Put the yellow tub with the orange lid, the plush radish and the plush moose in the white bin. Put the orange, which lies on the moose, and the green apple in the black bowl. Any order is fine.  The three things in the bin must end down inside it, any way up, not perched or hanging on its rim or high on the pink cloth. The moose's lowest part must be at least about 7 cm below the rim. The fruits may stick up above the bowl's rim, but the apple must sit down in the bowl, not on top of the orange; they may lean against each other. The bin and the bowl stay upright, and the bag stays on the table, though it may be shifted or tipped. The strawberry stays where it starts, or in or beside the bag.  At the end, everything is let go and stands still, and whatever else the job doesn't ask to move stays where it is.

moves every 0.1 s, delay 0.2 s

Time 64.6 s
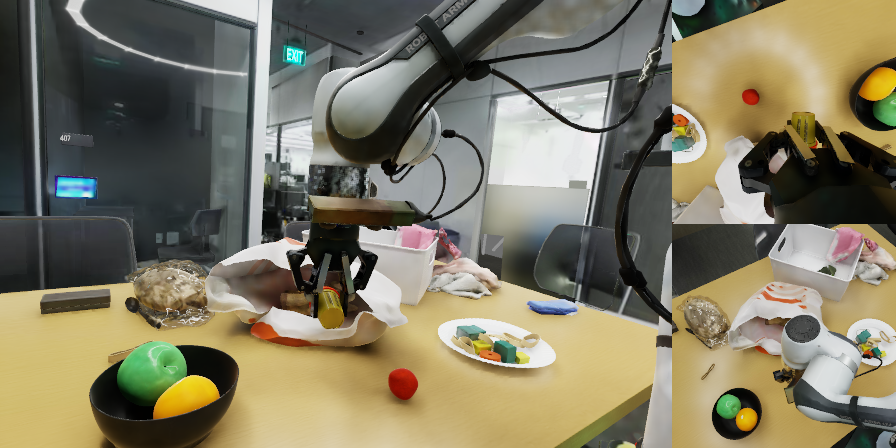C508 R504552378500600500404500473042e596433323

R500502501
R499502502
R498501502
R498501502
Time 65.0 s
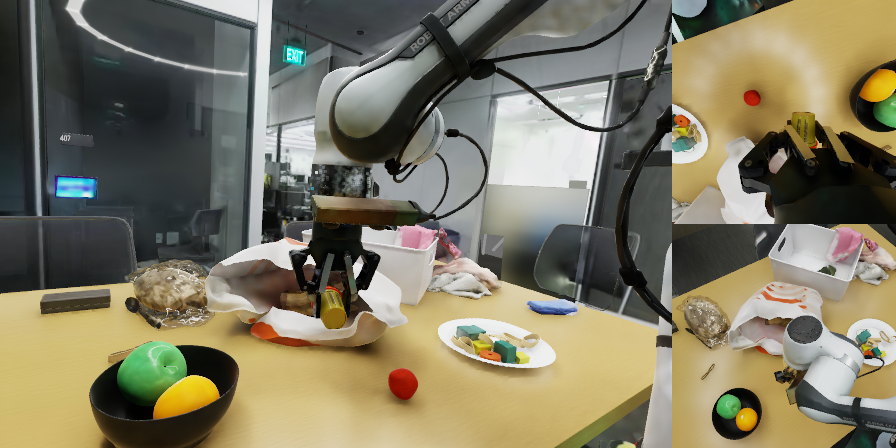C508 R505552377500600500404500473042e597433323

R498501502
R498501501
R498501501
R498501501
R498501501
R498501501
R498501501
R498501501
R498501501
R498501501
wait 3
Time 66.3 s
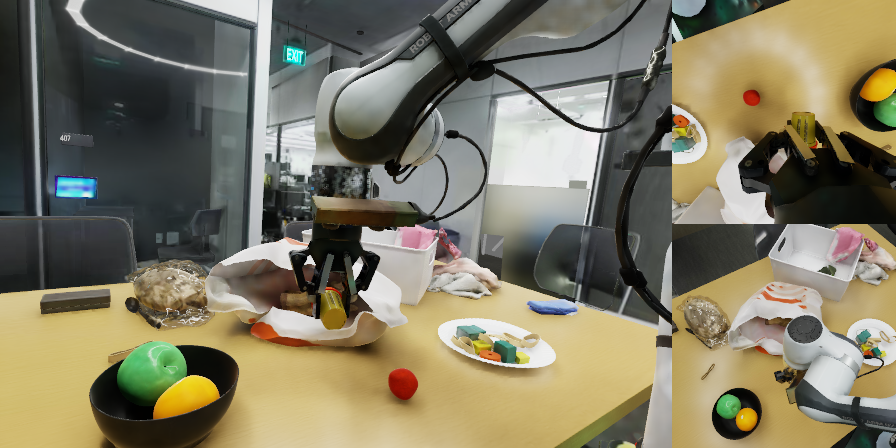C508 R505553378500600500404500473042e596433323

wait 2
R503495515501502500490
R506490528501504500490
R507490532501505500490
R510488540502506499490
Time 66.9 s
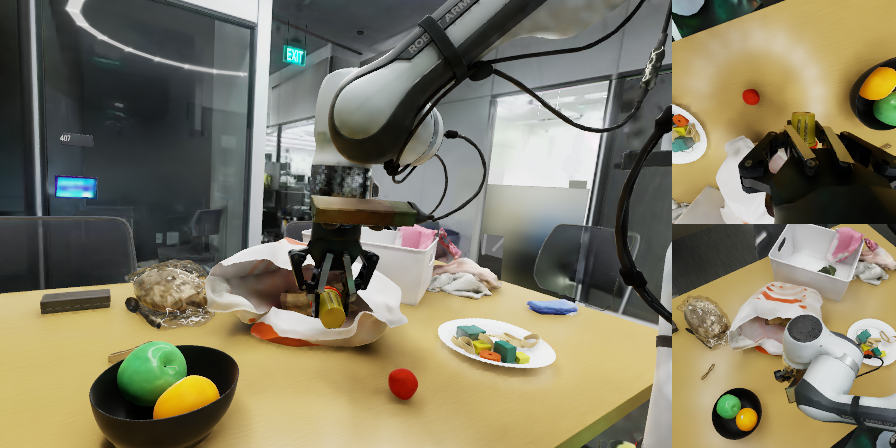C508 R505552379499600500404499473042e596433323

R512487543502506499490
R514486547502506498490
R513489537501504497490
R514489537501504497490
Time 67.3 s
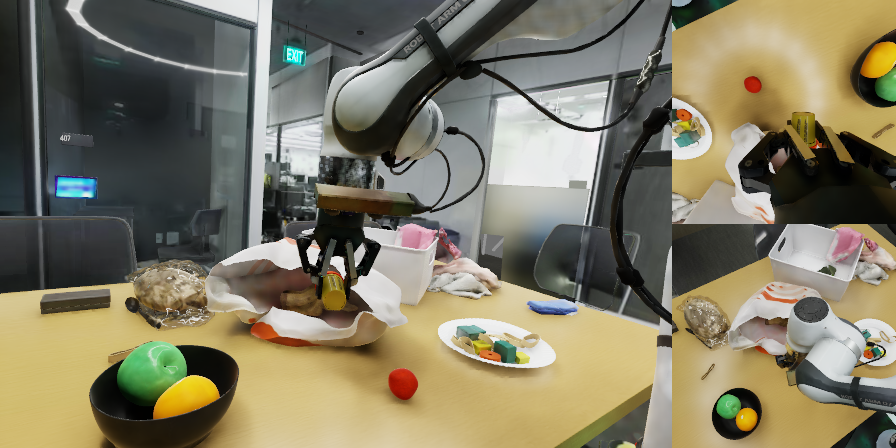C508 R505549390496600501402496481042e596433325

R514488538501505497490
R515486543501506497490
R514488535501504497490
R515488537501504497490
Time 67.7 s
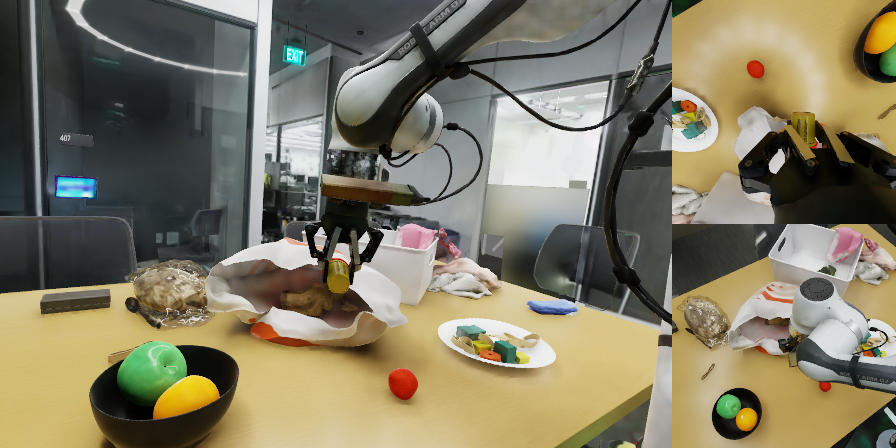C508 R507545401495600503401495487042e595433328

R515489539501505496490
R516487544501506497490
R514490535500504496490
R514490537500504497490
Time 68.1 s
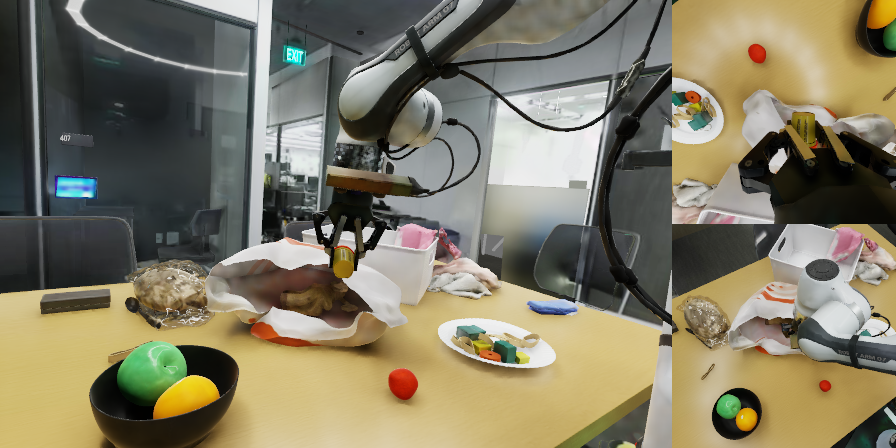C508 R510542412494600504400494493042e593433330

R514490539500505497490
R514489544500506497490
R513491535500504497490
R513492537500504497490
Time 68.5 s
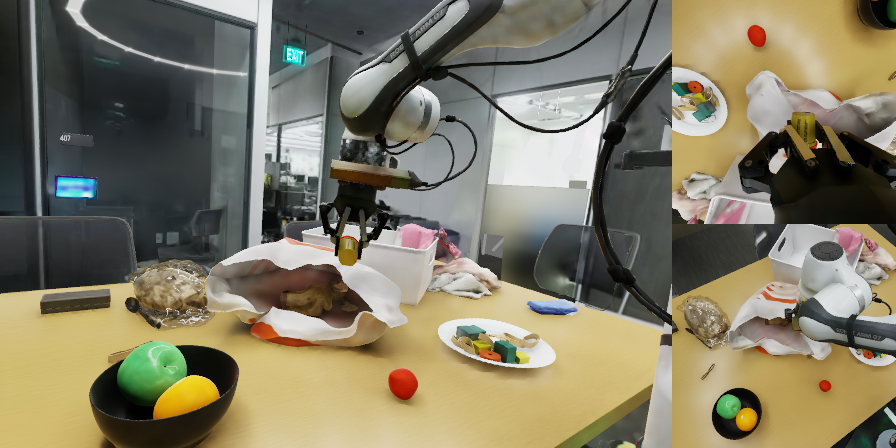C508 R512539424493600506400493499042e591434334

R513493538500505497490
R514492543500506498490
R512493534499504498490
R512494536499504498490
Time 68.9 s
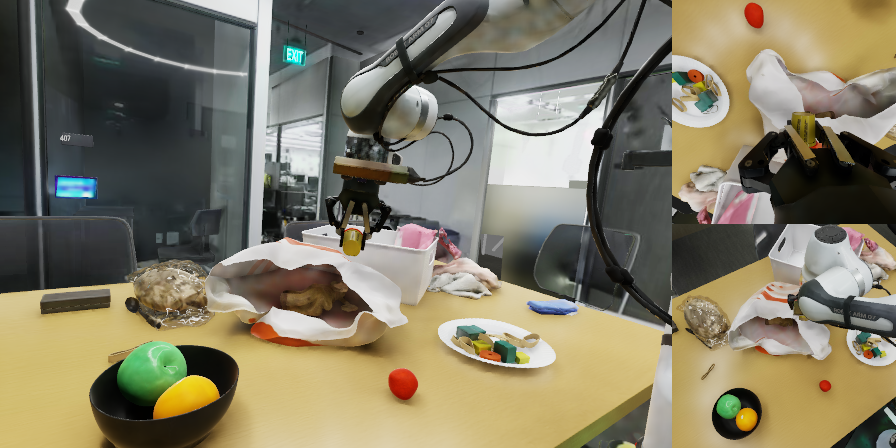C508 R515536435493599508400493505042e588435339

R511494538498505499490
R511494542498506499490
R509495534498504499490
R508496535498504499490
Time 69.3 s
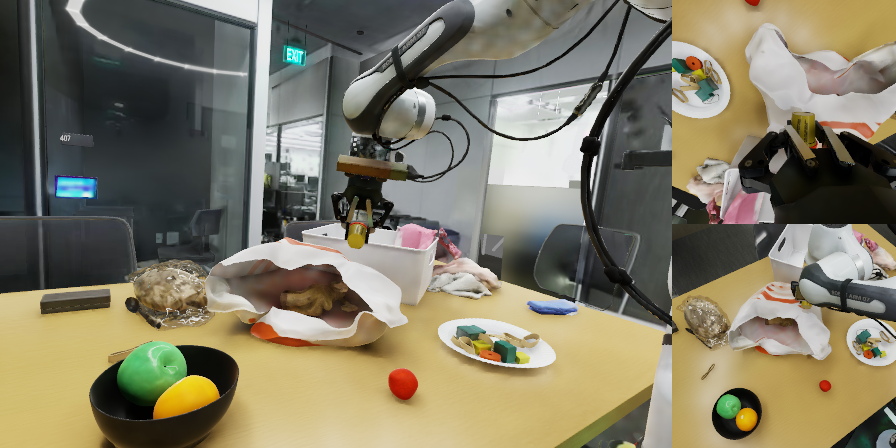C508 R518535447494599510401493511042e585437344

R508497537498505500490
R509496542498506501490
R508497534498504500490
R509498536498504500490
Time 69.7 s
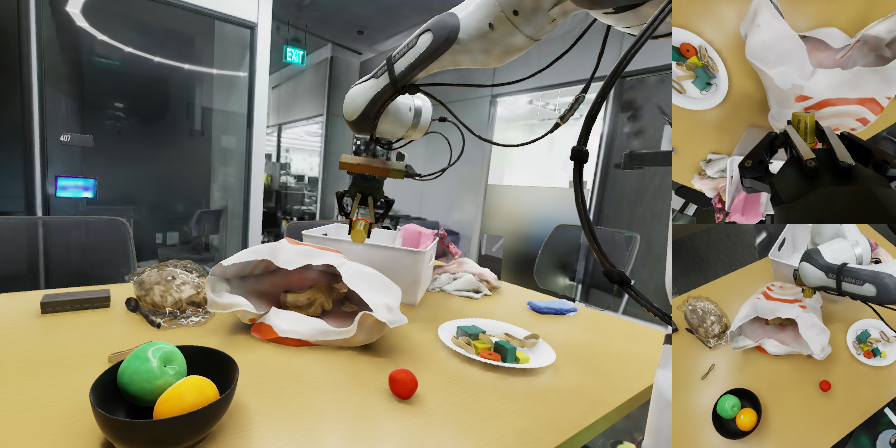C508 R520534458494599511402492516042e582439350

R508498538498505500490
R509498543498505501490
R508498534498504500490
R508499536497504500490
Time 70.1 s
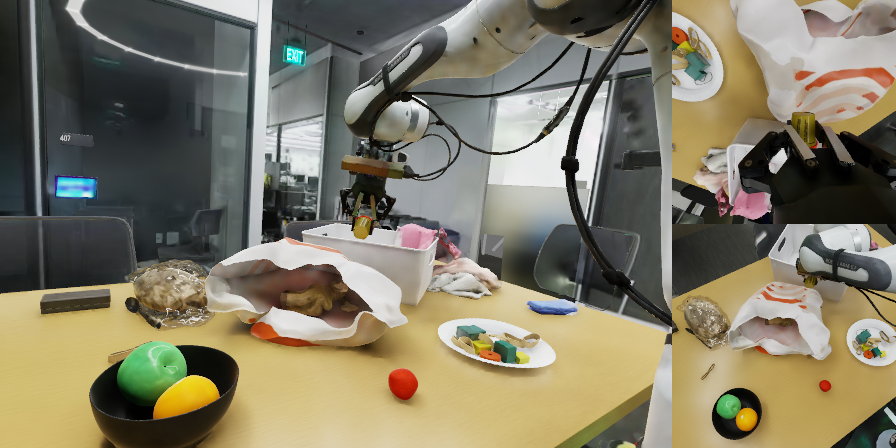C508 R523533470493599512403491522042e578443356

R508498538497505501490
R508497544498505501490
R508498536498504501490
R508500537498504501490
